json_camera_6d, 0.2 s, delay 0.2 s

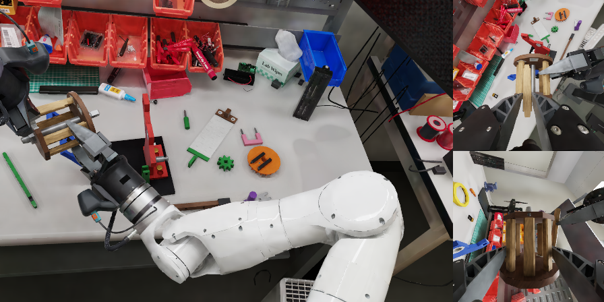R -277 -32 706, -72 -70 4, 33 -39 -86, 70. L -321 -64 626, -4 23 97, 54 82 -17, 14. Camera 858, 18 -58 -79
{"right": {"position": [-0.277, -0.032, 0.706], "rotation": [-0.614, 0.601, -0.512, 0.331, -0.393, -0.858], "gripper": 0.070}, "left": {"position": [-0.321, -0.064, 0.626], "rotation": [0.839, -0.521, 0.155, 0.542, 0.822, -0.173], "gripper": 0.014}}

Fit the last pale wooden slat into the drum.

{"right": {"position": [-0.277, -0.032, 0.706], "rotation": [-0.614, 0.600, -0.513, 0.332, -0.394, -0.857], "gripper": 0.029}, "left": {"position": [-0.312, -0.055, 0.629], "rotation": [0.842, -0.517, 0.154, 0.538, 0.825, -0.174], "gripper": 0.000}}
